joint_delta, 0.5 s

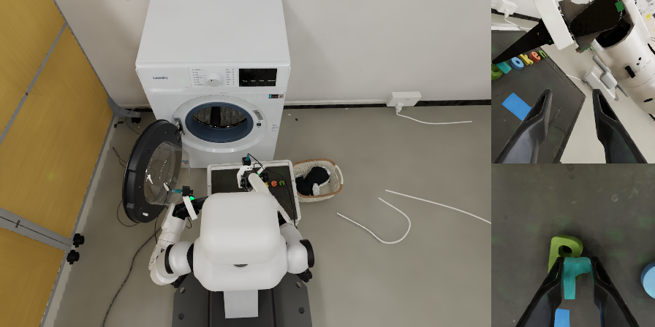R joints -30 -1 30 24 28 -24 77, 354 -31 494, 31 22 -93, 20 -97 -16, 16. L joints 7 31 -14 -8 -89 -35 45, 250 96 595, 41 -91 5, -67 -26 70, 25. Camera -132 -11 1608, 46 -2 -89, -3 -100 1

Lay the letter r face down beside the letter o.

R476525497543383420551494 L500500500500500500500501
